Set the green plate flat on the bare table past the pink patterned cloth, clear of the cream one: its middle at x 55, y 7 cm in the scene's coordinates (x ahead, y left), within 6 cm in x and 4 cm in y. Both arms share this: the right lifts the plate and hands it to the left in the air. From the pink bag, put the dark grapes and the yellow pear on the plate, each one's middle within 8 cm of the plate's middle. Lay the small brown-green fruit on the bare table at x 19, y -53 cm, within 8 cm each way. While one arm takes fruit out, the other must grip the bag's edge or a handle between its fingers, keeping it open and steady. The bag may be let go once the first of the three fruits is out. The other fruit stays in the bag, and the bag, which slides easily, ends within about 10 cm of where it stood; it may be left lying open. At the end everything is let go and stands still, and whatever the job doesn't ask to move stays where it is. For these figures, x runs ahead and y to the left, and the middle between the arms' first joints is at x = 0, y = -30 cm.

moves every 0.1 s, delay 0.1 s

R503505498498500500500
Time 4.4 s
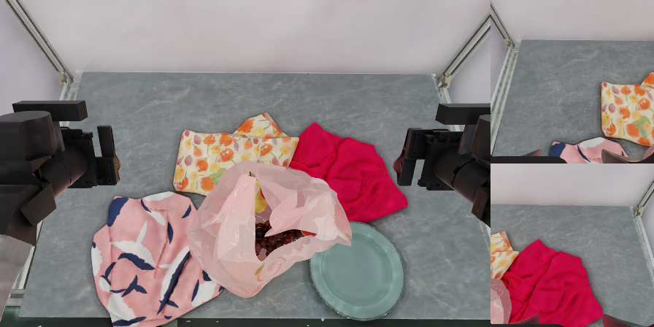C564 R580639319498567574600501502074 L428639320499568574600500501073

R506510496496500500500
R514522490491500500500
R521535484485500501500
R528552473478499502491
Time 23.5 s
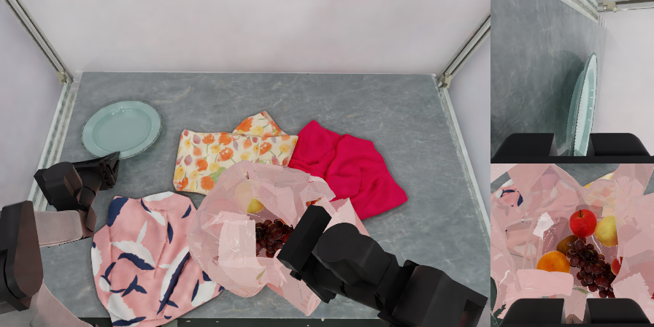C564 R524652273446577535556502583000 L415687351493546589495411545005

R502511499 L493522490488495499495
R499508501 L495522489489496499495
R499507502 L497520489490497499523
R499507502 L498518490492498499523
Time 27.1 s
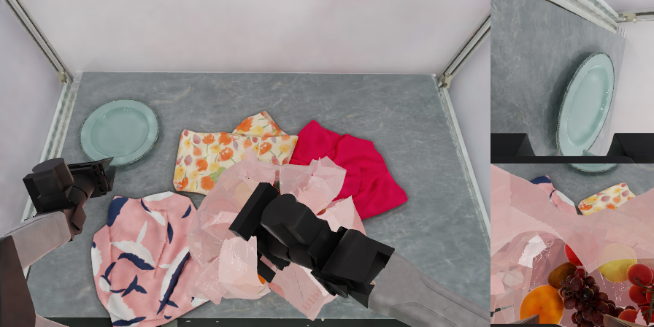C564 R505661289446576536554499584075 L414683342490561578492421561028

R430482530504493510500 L502463480493514513514
R429483525504493509500 L504467477492518517511
R428485519503493508500 L505470475492522520517
R428486515502493508500 L506472474492524522510
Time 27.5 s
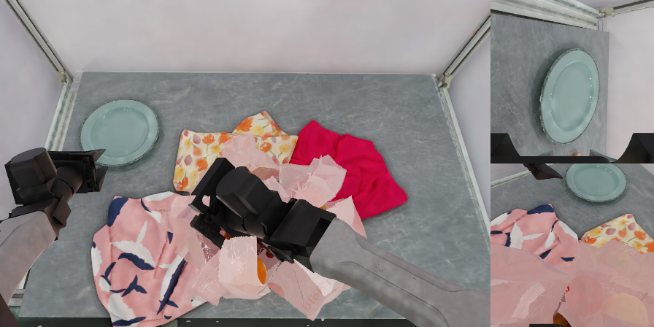C564 R485660299440572536550499586074 L414671338491562578508423563046

R431488514502494507500 L506472472492525524517
R435489512501496506500 L506471472492526525509
R449492508500497504500 L506471472492526525516
R463495504499498502500 L506472473493527524509
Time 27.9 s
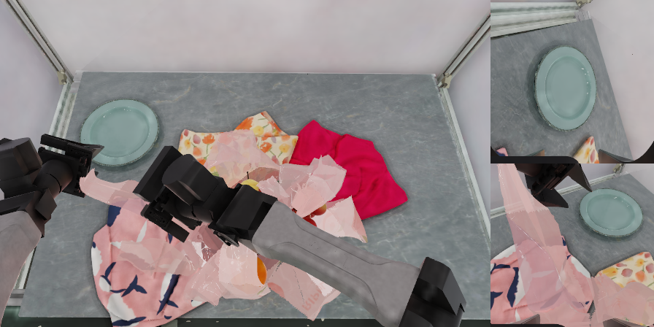C564 R462657305433566535545498589074 L415662334495564576539431561066

R493498498 L508477474494527523507
R513500495497501499500 L510481475495528522500
R538499490496503498500 L512485477496528521500
R556494487497504499500 L513485479497528520500
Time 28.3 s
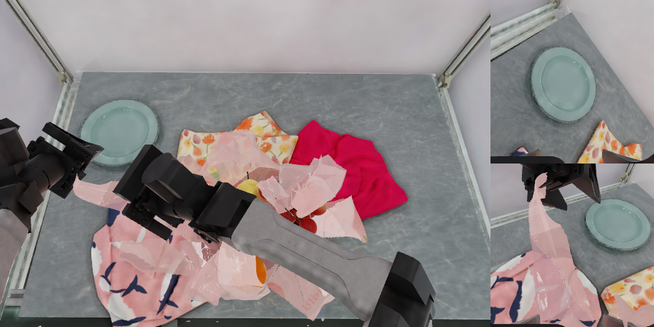C564 R457659304433567533543498590074 L415656330499567575566444551075

R567477486500505504500 L514484482498529520500
R570463492503506508500 L515482483500529519500
R570459492504507510500 L514481484501529519500
R568464487504507510500 L514482483501529519500
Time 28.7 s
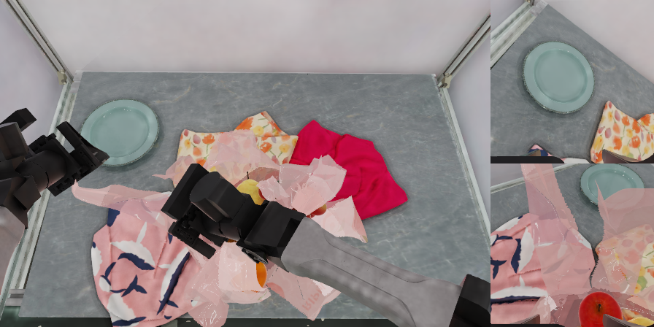C564 R481661297439572534547499588074 L418655327506569572585458533075

R567473477503507508500 L514481483501530519500
R567479471502507506500 L514480483501530519500
R567480469501508505500 L515481483501529518500
R570482468500510504500 L516483483501528517500
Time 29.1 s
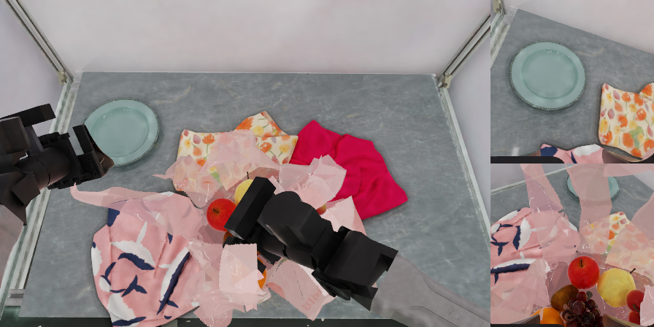C564 R503653288436566540552498585074 L421652325513570570596473508075

R574487468498512502500 L518486483501526514500
R577492468497513500500 L519487483501524511500
R576494476497515499500 L522487483502522508500
R574494482497517499500 L523487483503520506500
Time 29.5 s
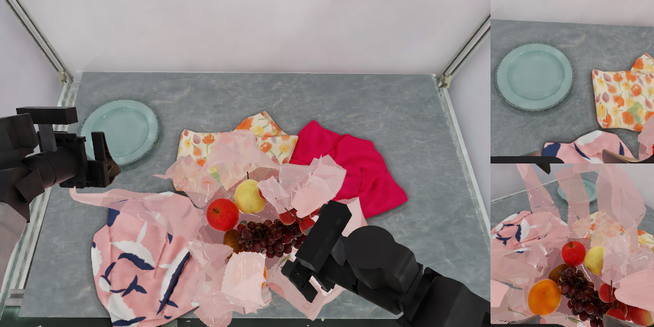C564 R523645279435559549559499581074 L425652322521572566598485486075

R570493491498519499500 L524487484503520505500
R566492496498520500500 L524488483503519504500
R561491499498519501500 L524490483503519504500
R556486499500517502500 L524491482503519503500
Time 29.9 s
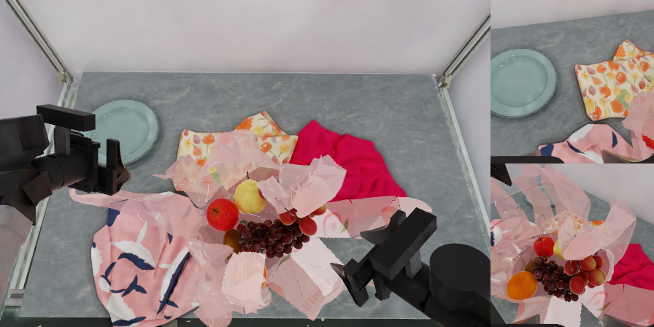C564 R545639280447554565577498564074 L431651321529572563594489469075

R547478497502514503500 L524492481503519503500
R540469497504512504500 L524494480502519503500
R533464497505511505500 L524496478501519503500
R530463498506511505500 L523497477501519502500
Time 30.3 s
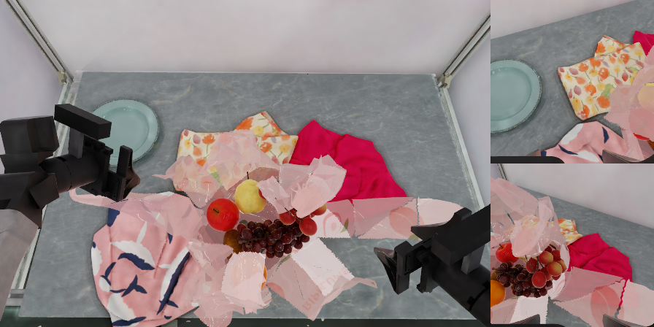C564 R563634283463551578590499543074 L438649319538570560588492453075

R524466496505510506500 L522497477502518502500
R521469495504510507500 L522497476502518502500
R517478493501508511500 L523498475502518502500
R515486493499507515500 L523499475501519502500
